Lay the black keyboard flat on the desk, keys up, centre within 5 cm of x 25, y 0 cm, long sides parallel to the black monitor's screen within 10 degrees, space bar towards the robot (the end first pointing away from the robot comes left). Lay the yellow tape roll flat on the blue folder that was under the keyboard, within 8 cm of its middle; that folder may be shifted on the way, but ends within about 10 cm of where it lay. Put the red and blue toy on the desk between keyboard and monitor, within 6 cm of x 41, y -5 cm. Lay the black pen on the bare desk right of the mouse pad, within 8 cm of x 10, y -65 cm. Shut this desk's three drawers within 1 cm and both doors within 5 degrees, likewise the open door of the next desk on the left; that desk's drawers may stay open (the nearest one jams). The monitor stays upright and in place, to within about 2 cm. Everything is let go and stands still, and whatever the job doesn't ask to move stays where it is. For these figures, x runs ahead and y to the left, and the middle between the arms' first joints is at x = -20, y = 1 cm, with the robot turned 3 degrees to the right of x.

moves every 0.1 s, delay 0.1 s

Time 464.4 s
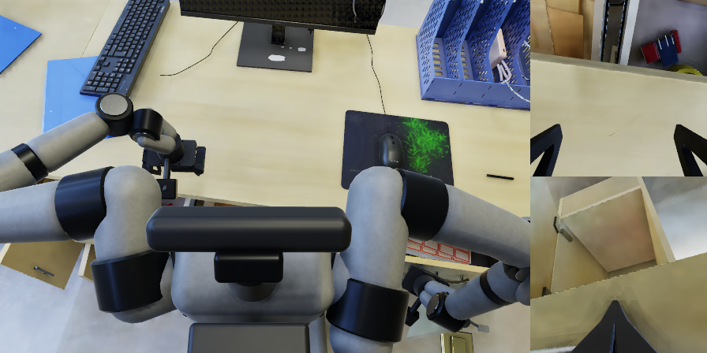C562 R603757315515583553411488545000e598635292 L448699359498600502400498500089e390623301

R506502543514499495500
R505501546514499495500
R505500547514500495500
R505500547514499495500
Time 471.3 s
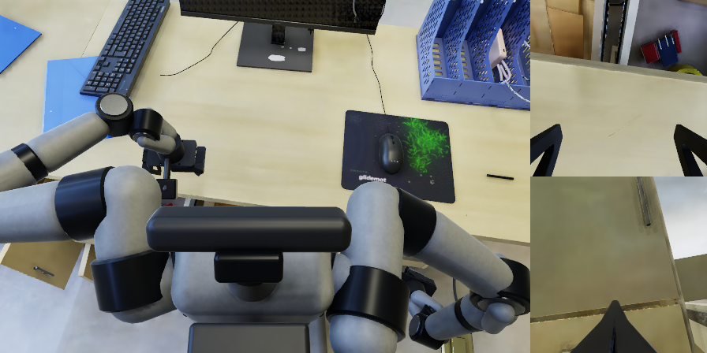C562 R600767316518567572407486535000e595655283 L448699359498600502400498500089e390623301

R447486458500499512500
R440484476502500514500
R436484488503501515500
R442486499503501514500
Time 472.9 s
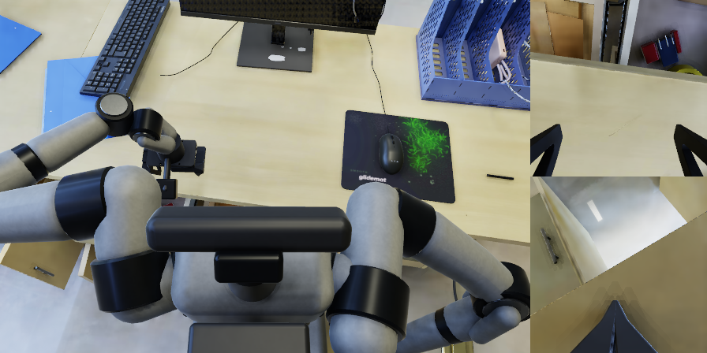C562 R559758314493565575417454532000e594655282 L448699359498600502400498500089e390623301

R508498553505503498500
R507498550504502499500
R507498547503501500500
R506499545503501500500
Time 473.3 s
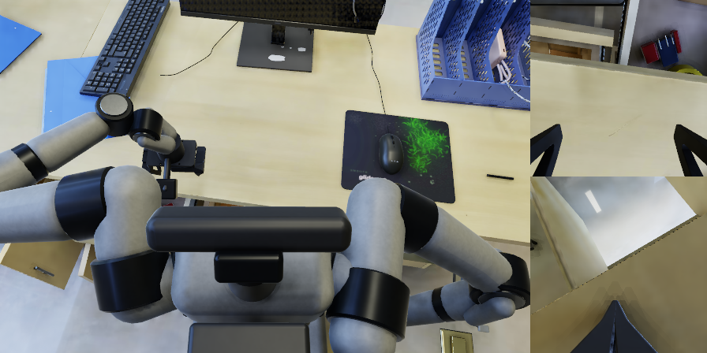C562 R561758332495562578417454532000e594654286 L448699359498600502400498500089e390623301

R506500546504502499500
R506500545503502499500
R506501544502502499500
R505500537
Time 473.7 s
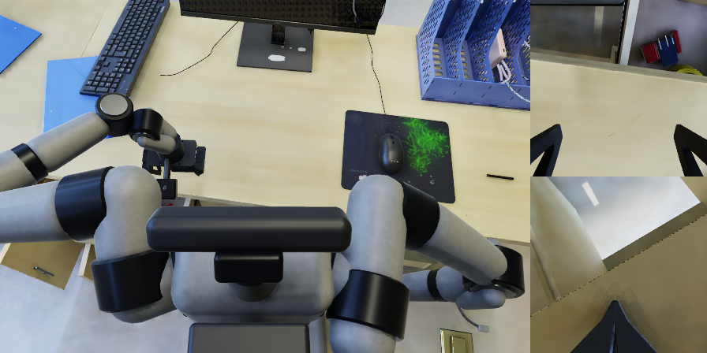C562 R564758348497560580417454531000e594655290 L448699359498600502400498500089e390623301

R504500530502502500500
R503500521
R502501516
R503500515
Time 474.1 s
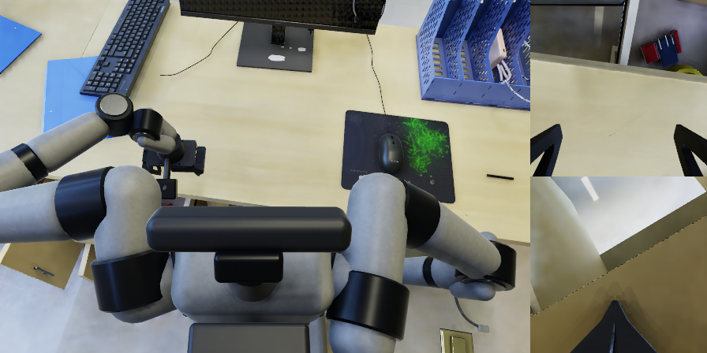C562 R565758359498558581417453532000e592657293 L448699359498600502400498500089e390623301

R503500515
R502499510
R501497509
R500500500500500500500
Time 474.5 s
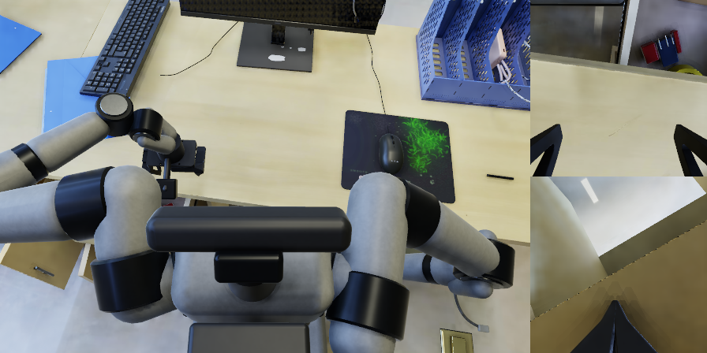C562 R565759361497559581417454531000e592657294 L448699359498600502400498500089e390623301

R500500500
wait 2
R494493486500500501500 L494498514500491498460
R487486471501499502500 L488496528501482496460
R479479452501498504500 L481494546503473494460
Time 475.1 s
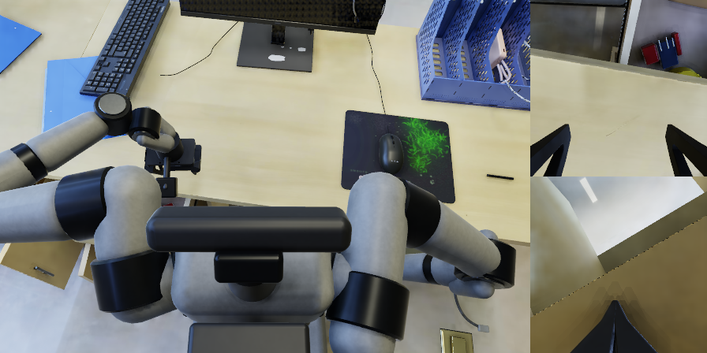C562 R563757359496558581417452530000e593656293 L446699361499600501400499493066e390624301

R478477442500498504500 L480491553503470493460
R475469444501498505500 L478491555502468492461
R474462452503499506500 L480491554502468492476
R473453465506499509540 L479492551502469492500
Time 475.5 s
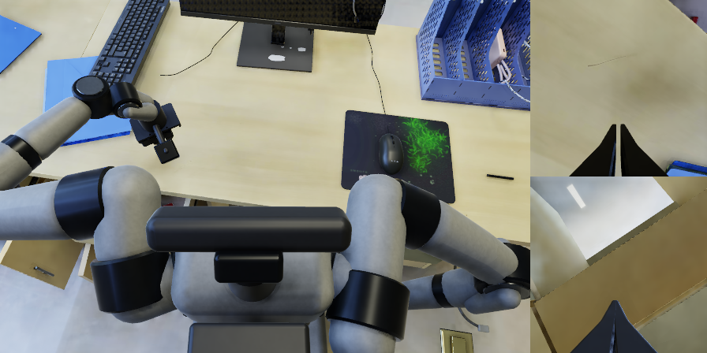C562 R552746339489555583420446525000e596650288 L437697381507600506413509452002e391626304

R472449472506499511540 L480493549502469491500
R471443482508499512540 L478494545502469490500
R471441489509500513537 L478495541502469489500
R470441500510500514524 L478496537502470488500
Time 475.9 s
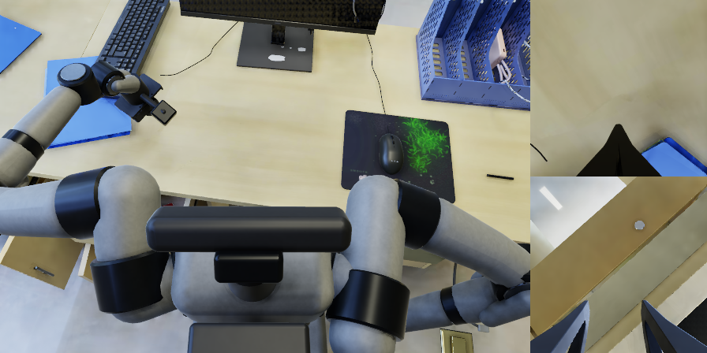C562 R540725329479545587429432518048e598643286 L428695400515598513444519419000e393631308

R469442508510500514512 L478498535502470486500
R468448524509501514500 L477500531502470485500
R466455534508501514500 L477503528502470485500
R466466546507501512500 L477506524501471485500
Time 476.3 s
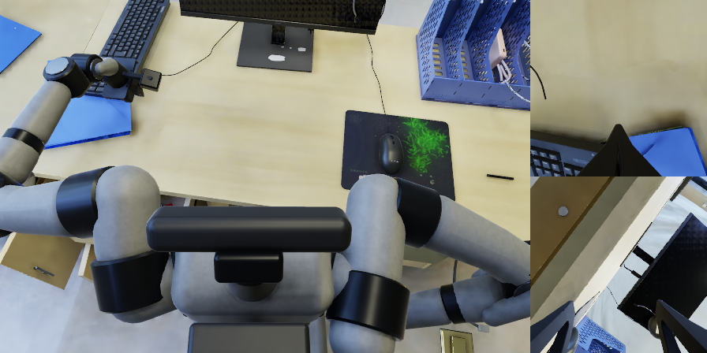C562 R527704334472529592443418508065e598641286 L417693414524594525487529405000e395635311

R466475553505501512500 L476506523501471484500
R468483558503501511500 L475505521502471483500
R469488559502501510500 L475506519503471483500
R472491554501501509500e483524528 L476508517502471483500
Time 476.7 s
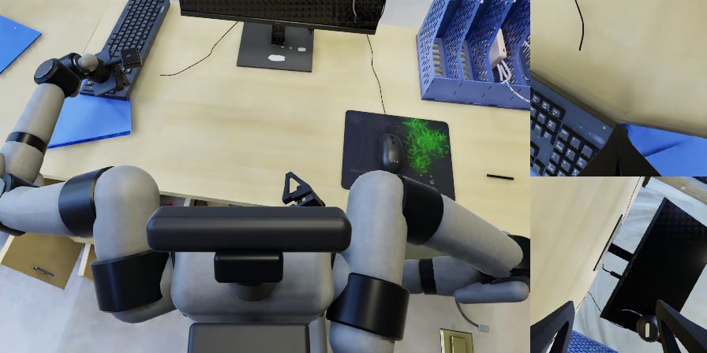C562 R515695356470517594456410502065e595648292 L407693423531586540532530410000e397640313

R474493548501501508500e482521527 L476509517502472483500
R480496536501500506500 L476508518502472483500
R484495527501500505500 L475507518502471482500
R491501511 L479507517502474483500
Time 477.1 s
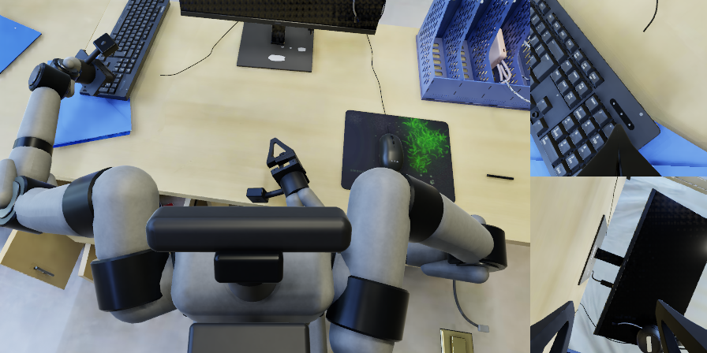C562 R506691375469512594465406500065e590656300 L395695430530577556571521433000e400646315

R497502502 L481505516502477485500
R499502499 L488504513502482489500
R500503499 L491497512503487492500
R500503499 L497496507502494495500
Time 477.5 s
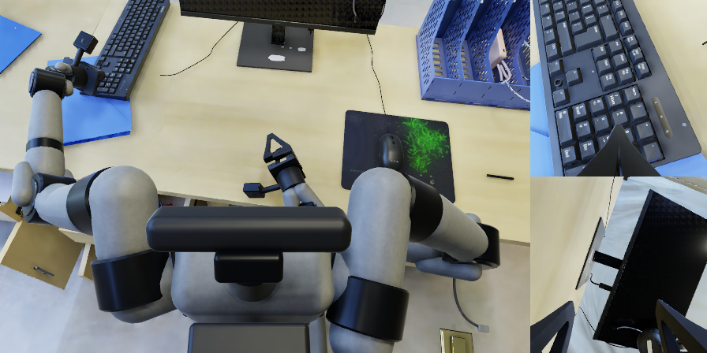C562 R505691377469511594466406500065e588657301 L387699435525571566590508457000e405651320

R500503498 L499497503500497498500
R500503498 L500498502
R500503498 L501497502
R500503499 L501498502
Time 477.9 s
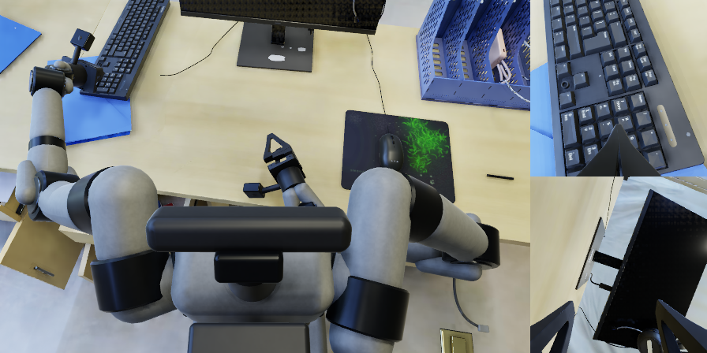C562 R505691377469511594466406500065e588657301 L387698436524570567592505461000e407651321

R500503499
R500502499
R500502498 L501499501
R500502498 L501499501
R500502499
R500502499
R500502499
R500502499
R500502499 L501507501
R500502499 L501515501
R500502499 L500521500
L499521500
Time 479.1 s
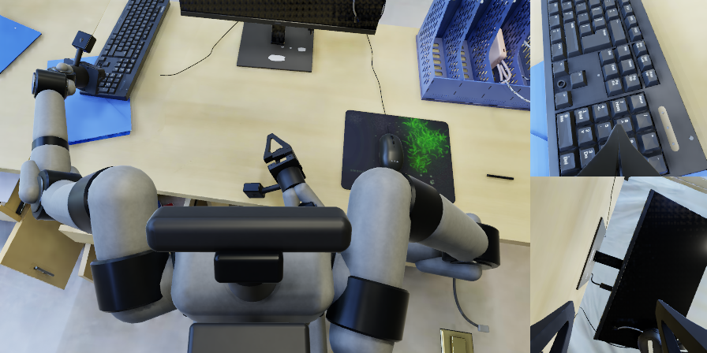C562 R505692377469512594466406501065e588657301 L387701436525570567592504462000e408652322

L501524496
L503525494
L504533488
L506544482
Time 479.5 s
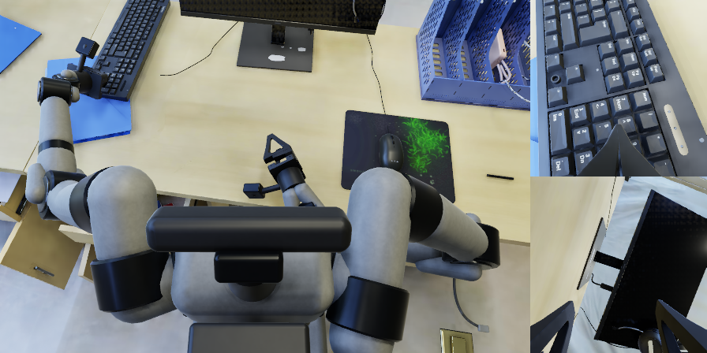C562 R505692376469512594466406501065e588657301 L387705437524568570592507462000e409654322

L507543472497498496500
L507542463495496492500
L505543455492495490500
L500543453491494491500
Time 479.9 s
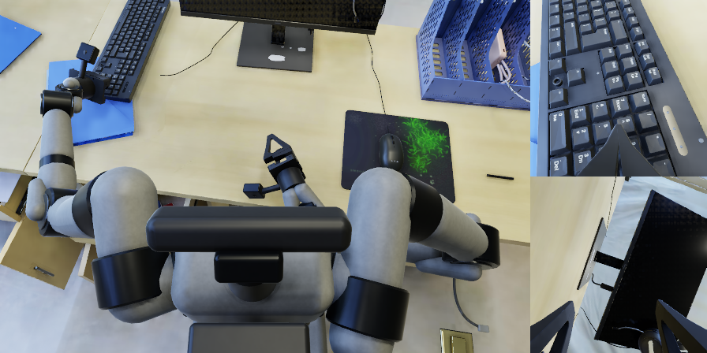C562 R505692376469512594466406501065e588657301 L389705435525561575593505465000e407660315

L499543452491493492500
L498543452491493492500
L499544452491493491500
L498544453490493491500
